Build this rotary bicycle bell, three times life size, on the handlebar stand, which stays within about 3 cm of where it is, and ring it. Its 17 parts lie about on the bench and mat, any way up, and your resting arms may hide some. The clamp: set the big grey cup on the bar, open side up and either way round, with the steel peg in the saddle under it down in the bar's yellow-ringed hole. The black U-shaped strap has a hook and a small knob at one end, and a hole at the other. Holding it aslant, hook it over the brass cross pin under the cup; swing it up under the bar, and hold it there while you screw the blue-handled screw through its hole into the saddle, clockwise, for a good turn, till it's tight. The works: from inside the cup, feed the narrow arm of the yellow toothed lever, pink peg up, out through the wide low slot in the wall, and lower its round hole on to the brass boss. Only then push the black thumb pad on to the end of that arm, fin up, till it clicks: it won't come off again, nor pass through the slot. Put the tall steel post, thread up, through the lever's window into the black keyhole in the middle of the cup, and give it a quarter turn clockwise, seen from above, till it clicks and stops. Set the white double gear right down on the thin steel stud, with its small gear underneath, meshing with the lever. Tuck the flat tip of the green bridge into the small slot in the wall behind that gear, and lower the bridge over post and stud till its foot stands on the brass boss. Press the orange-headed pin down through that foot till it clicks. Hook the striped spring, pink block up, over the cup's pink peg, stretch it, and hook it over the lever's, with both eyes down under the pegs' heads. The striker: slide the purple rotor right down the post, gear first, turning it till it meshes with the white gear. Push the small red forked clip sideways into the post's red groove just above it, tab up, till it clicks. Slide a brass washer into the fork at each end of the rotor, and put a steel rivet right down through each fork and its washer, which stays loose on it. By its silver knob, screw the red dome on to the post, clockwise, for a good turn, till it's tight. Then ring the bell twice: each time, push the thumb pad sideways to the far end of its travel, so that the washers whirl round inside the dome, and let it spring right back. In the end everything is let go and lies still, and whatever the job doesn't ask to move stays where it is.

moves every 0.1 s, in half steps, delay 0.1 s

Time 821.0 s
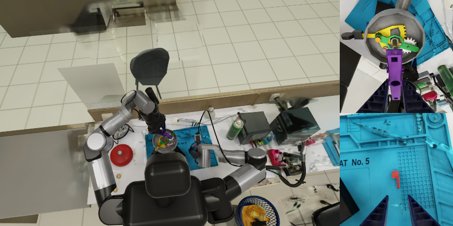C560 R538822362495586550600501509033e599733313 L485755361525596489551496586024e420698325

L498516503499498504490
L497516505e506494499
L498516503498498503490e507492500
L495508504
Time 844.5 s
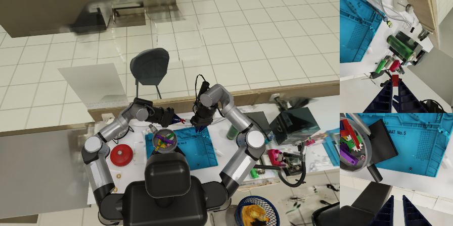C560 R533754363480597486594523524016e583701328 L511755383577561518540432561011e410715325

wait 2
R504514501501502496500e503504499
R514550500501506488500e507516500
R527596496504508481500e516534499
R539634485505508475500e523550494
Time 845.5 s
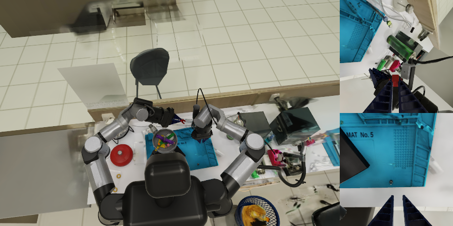C560 R544800355504600498598496518016e591717324 L511755383577561518540432561011e410715325

R493618408504492501500e530554470
R481592407503490507500e525544471
R477564421500492510500e519532476
R486534447498496506500e511518483
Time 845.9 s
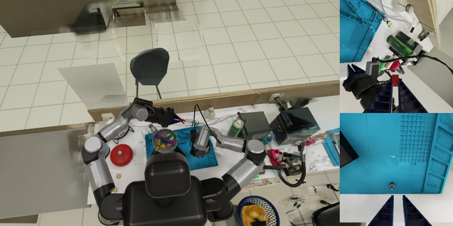C560 R541816340501600501598499522016e595725320 L511755383577561518540432561011e410715325

R493512478e503508495
R496504495
hold
hold
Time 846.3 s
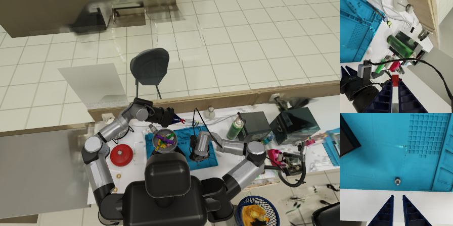C560 R540818338500600500597500523016e596727319 L510756383576563517541434563011e409713325

hold
L471502490491496513491
L443502478481494524491
L432500475481492528491
L433504474480492530491
L433502474480494532491
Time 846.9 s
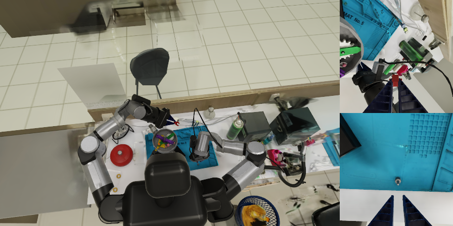C560 R540818338500600500597500523016e595727319 L496756377561579510549453574011e409706324

L434500476480492530491
L434502479480492530491
L433508478480492530491
L440514478480492530491
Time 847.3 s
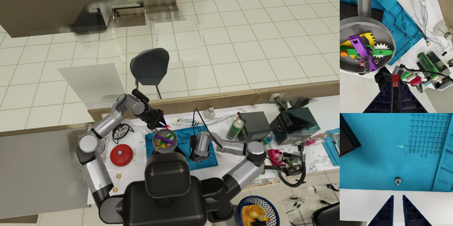C560 R540818338500600500597500523016e595727319 L484756372544590501552474581011e411700323

L441522479480492530491
L460538485483492525491
L475548490488494518491
L483548489490496515491
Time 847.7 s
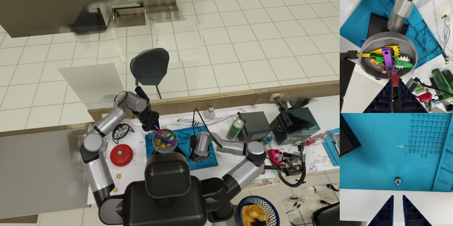C560 R540818338500600500597500523016e595727319 L476763369529595492550493586011e415699324

L486534493492498512491
L496528495497500505491
L502526497
L501526496
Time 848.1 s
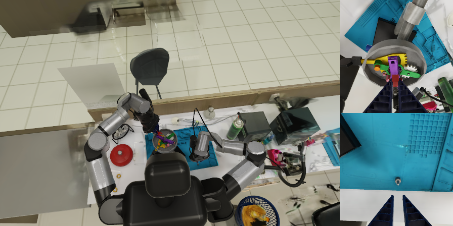C560 R540818338500600500597500523016e595727319 L475768368525596489550497587011e417701325

L499522497
L501520498
L501518498
L502518497
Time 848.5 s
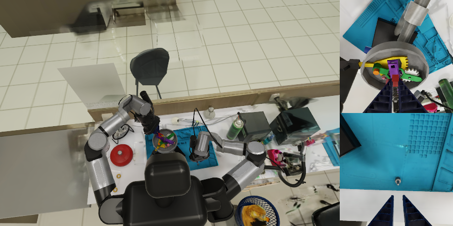C560 R540818338500600500597500523016e595727319 L475771368525596489550497587011e416702326

L501518496
L501516496
L499512497
L498508499
